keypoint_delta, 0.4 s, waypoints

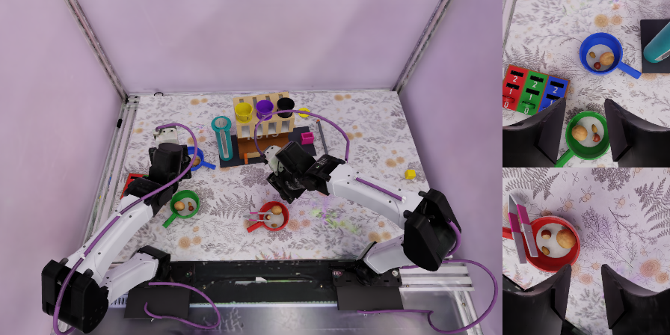R 92 843 407, -34 87 35, 67 -4 75, 37. L -249 788 472, -16 55 82, 99 5 15, 46. Camera 967, -2 86 50, 100 2 0

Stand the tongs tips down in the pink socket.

R496498490509507485500510480 L456474484524510490514516498
